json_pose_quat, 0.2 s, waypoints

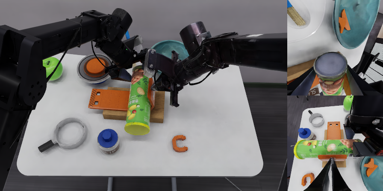R 356 -53 126, 5 67 -74, 100 -8 -1, 0. L 431 -13 77, -7 -52 -85, -5 -85 53, 67. Camera -33 -27 708, 53 1 -85, 0 -100 -1
{"right": {"position": [0.356, -0.053, 0.126], "rotation": [0.249, -0.687, -0.630, -0.264], "gripper": 0.000}, "left": {"position": [0.431, -0.013, 0.077], "rotation": [0.273, 0.961, -0.033, -0.025], "gripper": 0.067}}

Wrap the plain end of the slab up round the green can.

{"right": {"position": [0.358, -0.041, 0.124], "rotation": [0.246, -0.688, -0.631, -0.261]}, "left": {"position": [0.431, -0.013, 0.078], "rotation": [0.274, 0.961, -0.032, -0.027], "gripper": 0.050}}
